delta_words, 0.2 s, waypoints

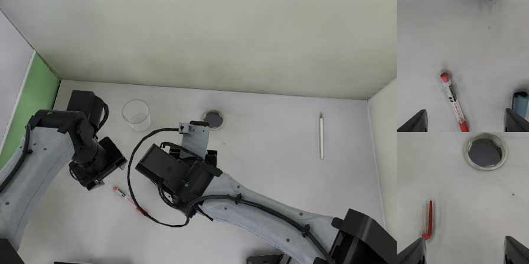R -8 663 208, 7 78 63, 100 -2 -8, 56. L -211 684 166, 9 99 -8, 76 -2 64, 55. Camera 765, 0 93 37, 100 0 0

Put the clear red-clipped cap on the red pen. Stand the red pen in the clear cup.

R left 18 down 14 away 4 tipaway 4 cw 3 close 5 L left 2 up 2 near 12 tipnear 5 ccw 7 tipright 3 close 4
